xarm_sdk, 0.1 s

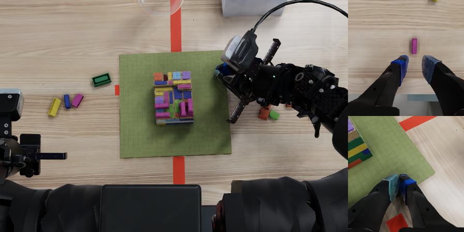R 318 -78 13, 42 67 -62, 85 -53 0, 0. L 176 246 50, 31 -1 -95, -3 -100 0, 18. Camera -15 -2 849, 29 1 -96, -3 -100 -1
right.set_servo_cartesian([317.7, -77.8, 13.3, 179.7, -51.9, 58.3])
right.set_gripper_position(0)
left.set_servo_cartesian([176.0, 246.5, 50.2, -179.8, -18.2, -1.8])
left.set_gripper_position(159)

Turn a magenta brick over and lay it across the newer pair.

right.set_servo_cartesian([318.6, -76.1, 15.0, 179.8, -52.4, 58.2])
left.set_servo_cartesian([175.9, 246.1, 42.7, -179.7, -18.1, -2.0])
